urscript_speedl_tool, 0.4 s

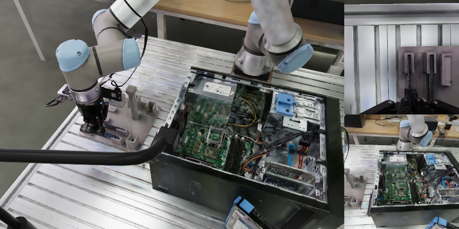R -232 684 520, 0 100 1, 35 -1 94, 3. Camera 721, 0 76 65, 100 0 0

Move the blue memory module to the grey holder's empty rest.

speedl(in_tool([0.001, 0.000, -0.001, 0.00, 0.00, 0.00]), a=5)
rq_move(197)
